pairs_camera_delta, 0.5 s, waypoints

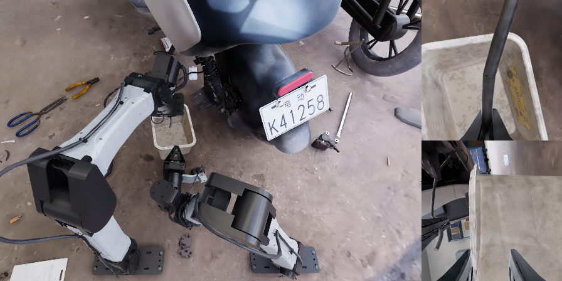R -117 39 688, 1 -84 55, -18 54 83, 30. L -134 -103 679, -3 3 100, 100 -3 3, 5. Camera 710, 1 -51 -86

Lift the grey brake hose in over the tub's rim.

R: position x=+2 y=+14 z=-18 rotation rx=+0.5 ry=-0.4 rz=+2.1 grip=-1 | L: position x=+5 y=+31 z=+50 rotation rx=+0.3 ry=-0.2 rz=-0.3 grip=-5
